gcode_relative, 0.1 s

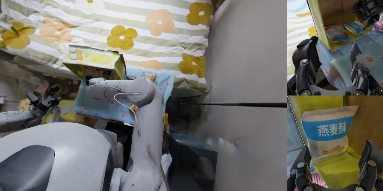R 412 92 78, 52 14 -84, 84 5 53, 94. L 239 350 147, 84 -54 1, -54 -84 1, 55. Camera 215 -202 868, 14 3 -99, 19 -98 0

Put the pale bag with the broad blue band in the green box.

T1 G91 G1 X1.3 Y3.2 Z-2.6 A0.3 B0.3 C0.7 S91.2
T2 G91 G1 X0.0 Y0.0 Z0.0 A0.0 B0.0 C0.0 S55.2
